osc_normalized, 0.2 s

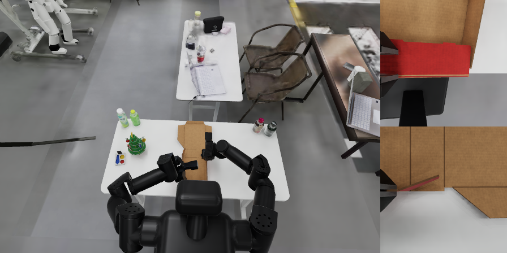R 512 -82 49, 17 0 -99, 1 -100 0, 3. L 318 51 74, -32 -36 -87, -94 -2 35, 27. Camera -103 28 1376, 55 1 -84, 3 -100 1

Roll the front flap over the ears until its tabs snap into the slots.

[0.000, 0.000, 0.000, 0.000, 0.000, 0.000, 1.00, -0.054, -0.009, -0.004, 0.021, -0.096, -0.006, 0.06]
